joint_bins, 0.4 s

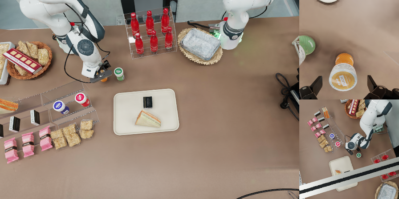R joints 14 -1 25 -155 5 140 9, 260 215 81, -22 -13 -97, 45 -89 2, 89. Camera 859 542 1054, -38 -3 -92, 4 100 -5

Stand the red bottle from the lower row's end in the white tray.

148 102 144 146 146 84 137 255
